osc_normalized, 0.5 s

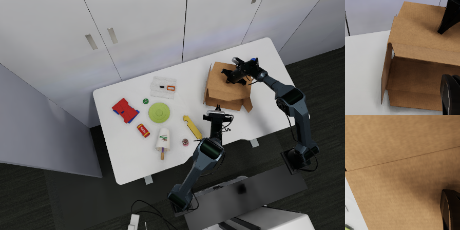R 492 -158 158, 18 19 -97, -67 -70 -26, 0. L 360 -41 181, 83 -45 -33, -43 -89 14, 0. Camera 48 321 1455, 26 -9 -96, -32 -95 0

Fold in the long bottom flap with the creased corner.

[0.000, 0.002, -0.005, 0.007, 0.010, 0.003, 1.00, 0.107, -0.170, 0.055, -0.119, -0.012, 0.037, 1.00]
